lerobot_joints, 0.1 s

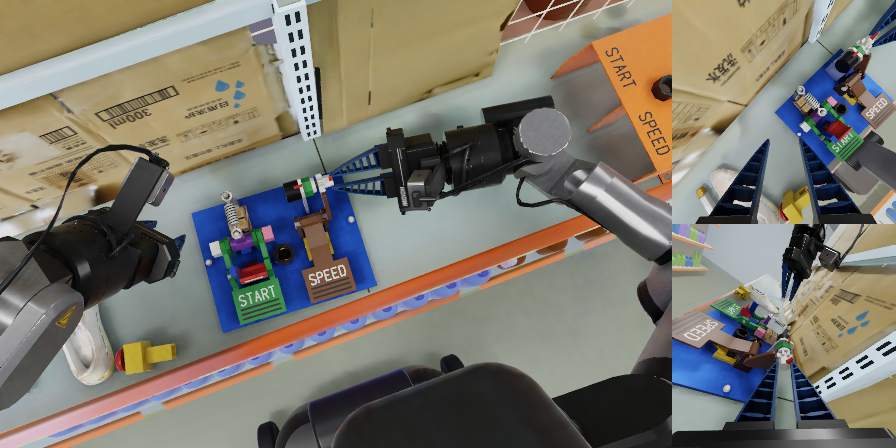R joints -29 -60 31 -94 -142 49 140, 402 -64 88, 19 96 -18, 79 -4 61, 16. L joints -110 90 -94 -117 -72 -55 -94, 395 188 138, 30 -30 -91, -71 -71 0, 40. Camera 205 11 846, 18 -6 -98, -33 -94 0
{"right_j1.pos": -28.6, "right_j2.pos": -59.6, "right_j3.pos": 31.3, "right_j4.pos": -94.1, "right_j5.pos": -142.3, "right_j6.pos": 49.0, "right_j7.pos": 140.4, "right_grip.pos": 16, "left_j1.pos": -109.7, "left_j2.pos": 89.7, "left_j3.pos": -93.9, "left_j4.pos": -117.0, "left_j5.pos": -71.5, "left_j6.pos": -54.6, "left_j7.pos": -93.8, "left_grip.pos": 40}

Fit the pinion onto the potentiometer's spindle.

{"right_j1.pos": -29.1, "right_j2.pos": -59.6, "right_j3.pos": 31.9, "right_j4.pos": -94.2, "right_j5.pos": -142.3, "right_j6.pos": 48.5, "right_j7.pos": 140.2, "right_grip.pos": 0, "left_j1.pos": -109.7, "left_j2.pos": 89.7, "left_j3.pos": -93.9, "left_j4.pos": -117.0, "left_j5.pos": -71.5, "left_j6.pos": -54.6, "left_j7.pos": -93.8, "left_grip.pos": 40}
